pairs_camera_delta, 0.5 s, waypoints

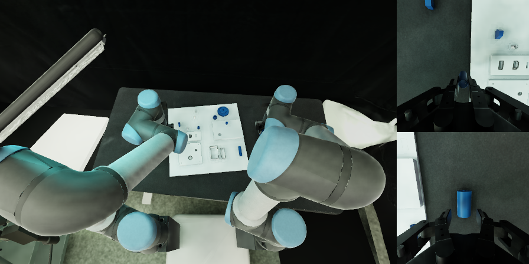R 328 -8 1041, 2 46 89, 100 -6 1, 45. L -173 12 1019, 2 46 89, 100 -8 2, 15. Camera 1001, -2 -46 -89

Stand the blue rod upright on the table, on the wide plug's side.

R: position x=+0 y=+0 z=+0 rotation rx=-0.1 ry=+0.0 rz=+0.0 grip=+1 | L: position x=-66 y=+39 z=-10 rotation rx=+0.0 ry=+0.0 rz=+0.1 grip=-15
